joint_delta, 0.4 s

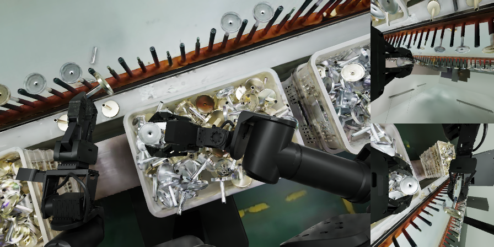R joints 12 -54 30 -140 -25 35 13, 279 -24 180, 35 74 -57, 91 -42 0, 64. L joints 34 13 -20 -139 95 -8 20, 400 78 292, 93 -30 -21, 24 8 97, 13. Camera 200 -118 827, 11 -3 -99, -31 -95 -1

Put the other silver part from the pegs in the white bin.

R502503510517511484503487 L500500500500500500500487
